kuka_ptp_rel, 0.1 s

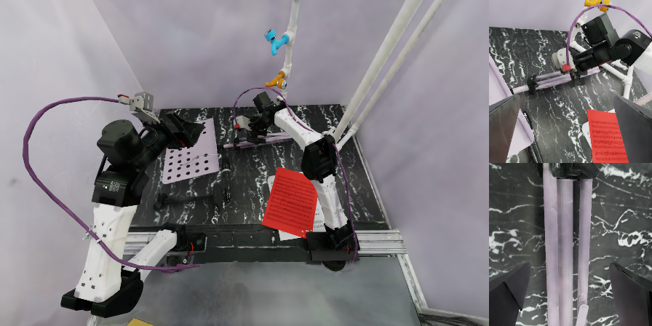R joints 29 138 130 -58 -23 -67, 471 -4 104, 15 53 -84, 96 13 26, 76. L joints -11 49 73 -31 14 -23, 262 202 420, 91 -41 -11, -33 -85 41, 86. Camera -121 27 853, 51 2 -86, 0 -100 -2

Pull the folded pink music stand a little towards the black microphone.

R: PTP_REL {A1 -0.02, A2 0.04, A3 0.06, A4 -0.03, A5 0.00, A6 -0.01}
R: GRIP(75.6)
